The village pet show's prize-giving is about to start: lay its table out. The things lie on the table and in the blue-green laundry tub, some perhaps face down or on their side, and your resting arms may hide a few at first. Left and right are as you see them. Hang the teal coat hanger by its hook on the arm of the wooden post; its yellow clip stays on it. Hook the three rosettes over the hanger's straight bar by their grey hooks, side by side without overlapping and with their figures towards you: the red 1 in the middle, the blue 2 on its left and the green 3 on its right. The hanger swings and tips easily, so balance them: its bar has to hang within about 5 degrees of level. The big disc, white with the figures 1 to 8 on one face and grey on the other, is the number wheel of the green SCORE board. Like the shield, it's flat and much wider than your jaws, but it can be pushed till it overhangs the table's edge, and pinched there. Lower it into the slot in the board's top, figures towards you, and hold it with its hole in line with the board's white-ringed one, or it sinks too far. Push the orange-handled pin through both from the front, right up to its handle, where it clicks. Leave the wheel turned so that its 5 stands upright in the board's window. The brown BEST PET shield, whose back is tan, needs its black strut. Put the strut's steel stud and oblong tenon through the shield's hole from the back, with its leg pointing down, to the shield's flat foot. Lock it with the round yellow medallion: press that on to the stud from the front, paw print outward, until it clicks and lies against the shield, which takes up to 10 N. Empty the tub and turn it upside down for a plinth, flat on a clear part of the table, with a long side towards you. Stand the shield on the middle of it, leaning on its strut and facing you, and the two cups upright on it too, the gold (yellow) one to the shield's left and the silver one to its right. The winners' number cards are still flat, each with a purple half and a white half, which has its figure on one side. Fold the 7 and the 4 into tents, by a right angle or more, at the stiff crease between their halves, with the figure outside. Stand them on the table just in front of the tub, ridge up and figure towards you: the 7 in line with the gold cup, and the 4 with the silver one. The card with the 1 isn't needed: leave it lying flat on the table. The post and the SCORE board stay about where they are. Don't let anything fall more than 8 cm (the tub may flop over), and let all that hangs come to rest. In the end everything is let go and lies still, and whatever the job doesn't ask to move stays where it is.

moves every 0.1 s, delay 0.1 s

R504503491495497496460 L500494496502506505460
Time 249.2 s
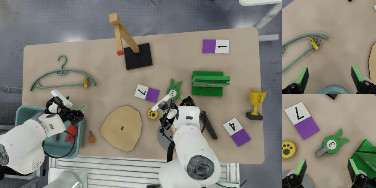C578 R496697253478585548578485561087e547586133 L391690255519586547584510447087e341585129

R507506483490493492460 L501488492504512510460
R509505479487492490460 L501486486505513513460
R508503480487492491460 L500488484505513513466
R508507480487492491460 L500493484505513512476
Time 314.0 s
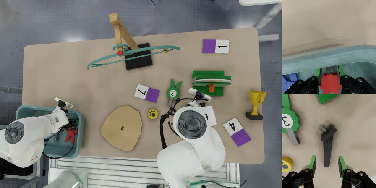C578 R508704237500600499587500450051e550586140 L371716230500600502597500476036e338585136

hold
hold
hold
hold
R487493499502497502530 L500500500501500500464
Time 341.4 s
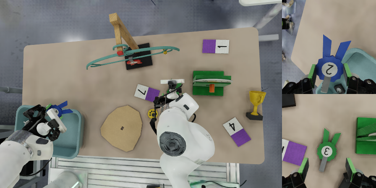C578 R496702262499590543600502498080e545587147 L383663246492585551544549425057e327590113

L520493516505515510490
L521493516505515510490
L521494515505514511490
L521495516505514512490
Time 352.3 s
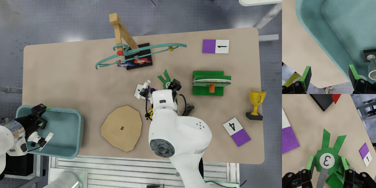C578 R493699273501581559557451566058e541588153 L355683241497595530440522423077e317593113

R497498504502491493490 L477502488493495498500
R497497505502490492490 L466500485491494498500
R499498504501495496490 L479497491495497498500
R498497504501495496490 L482499491494497499500
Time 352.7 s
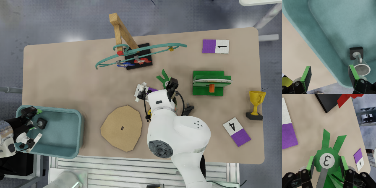C578 R492698274501579561544445571058e541588153 L344683236498598521446516418077e315595110

R498498504502492493490 L477501489492496499500
R498497505502490492490 L466500485490494498500
R499498504501494495490 L480498492495497498500
R498498504501494495490 L482499491495497499500
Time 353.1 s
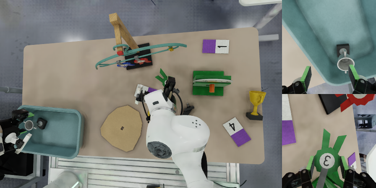C578 R492698275502578563532440573058e541589153 L335683232498599512452509413077e314596108

R498498504502492493490 L476500488492495499500
R497496505502491492490 L465499485490494499500
R498497504501494495490 L480498493494497499500
R498497504502492493490 L497500498
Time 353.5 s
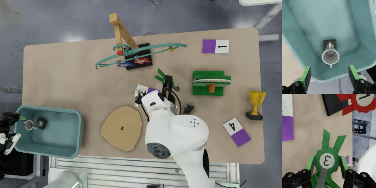C578 R491696276502576565517436575058e540589154 L324683226499600501458501409077e315596107

R498497506502488489490 L504501501
R497495507503487487490
R496494508503486487490
R496495507503486487490
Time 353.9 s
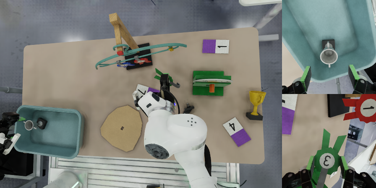C578 R490695278503574567497433574058e540589154 L324683226499600500458500409077e315596108

R497496507503487487490
R497495507503487486490
R497495507503487486490
R497495507502487486490
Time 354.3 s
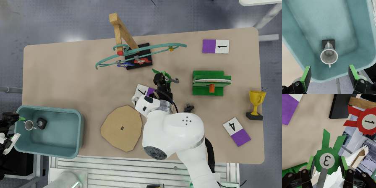C578 R489692280503570572465434566058e539589155 L324683226500600500458500409077e315596108

R497495507503487486490
R496495507503488486490
R496495506503488486490
R496495507502488485490
